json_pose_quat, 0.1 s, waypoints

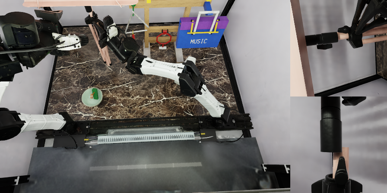R 367 183 377, 68 61 41, 68 -73 -6, 17. L 248 259 470, 91 -23 -35, -34 10 -94, 90. Camera -189 -3 878, 38 -1 -92, -4 -100 -1
{"right": {"position": [0.367, 0.183, 0.377], "rotation": [0.326, -0.514, -0.175, -0.774], "gripper": 0.017}, "left": {"position": [0.248, 0.259, 0.470], "rotation": [0.352, -0.502, 0.651, -0.447], "gripper": 0.090}}

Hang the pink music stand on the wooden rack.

{"right": {"position": [0.368, 0.184, 0.375], "rotation": [0.324, -0.513, -0.172, -0.776], "gripper": 0.000}, "left": {"rotation": [0.350, -0.502, 0.654, -0.446]}}
